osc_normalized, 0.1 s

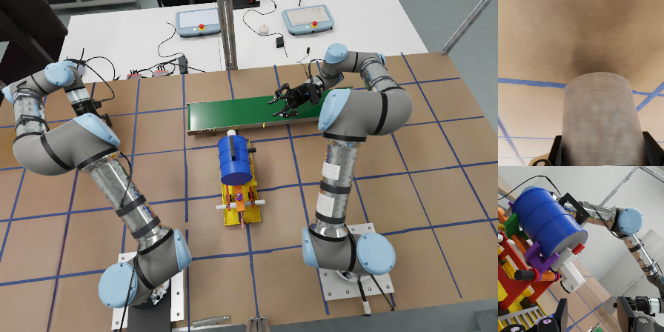R 581 -161 201, -41 91 2, 64 28 71, 48. L 597 587 87, -68 -18 -71, 24 -97 1, 71. Camera -36 -11 1019, 42 -3 -91, -11 -99 -2

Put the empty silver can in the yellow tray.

[0.000, 0.000, 0.000, 0.000, 0.000, 0.000, -0.09, 0.015, -0.148, 0.034, -0.018, 0.001, -0.032, 0.30]
